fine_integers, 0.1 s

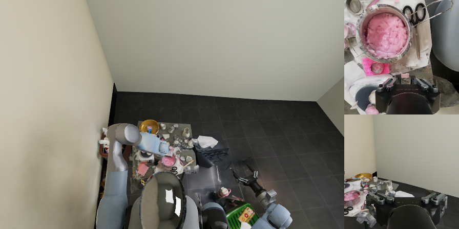R 304 -454 302, 90 35 -25, 37 -93 4, 103. L 399 100 46, 1 21 -98, -100 6 0, 22. Camera -55 -10 1253, 62 -1 -78, 2 -100 3
30433,-45375,30150,-22861,-4810,-17812,10340,39903,9980,4641,-20396,21735,2144,2193

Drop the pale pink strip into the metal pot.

30433,-45375,30150,-22861,-4810,-17812,10340,39836,9901,4790,-20400,21756,2097,1286
